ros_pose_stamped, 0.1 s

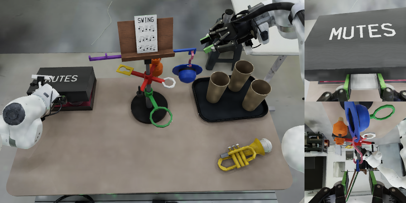R 618 -205 389, -12 86 -50, -99 -13 2, 45. L 578 427 115, 67 1 -74, 1 -100 -1, 51. Camera -1 -8 982, 54 0 -84, -2 -100 -1
right_pose: {position: {x: 0.6180, y: -0.2051, z: 0.3891}, orientation: {x: -0.648, y: 0.575, z: 0.380, w: 0.325}}
right_gripper: {position: 0.0445}
left_pose: {position: {x: 0.5784, y: 0.4269, z: 0.1149}, orientation: {x: -0.933, y: -0.004, z: -0.360, w: 0.005}}
left_gripper: {position: 0.0514}

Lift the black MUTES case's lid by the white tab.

right_pose: {position: {x: 0.6179, y: -0.2051, z: 0.3890}, orientation: {x: -0.648, y: 0.574, z: 0.380, w: 0.325}}
left_pose: {position: {x: 0.5897, y: 0.4270, z: 0.1358}, orientation: {x: -0.936, y: -0.005, z: -0.352, w: 0.007}}
left_gripper: {position: 0.0106}
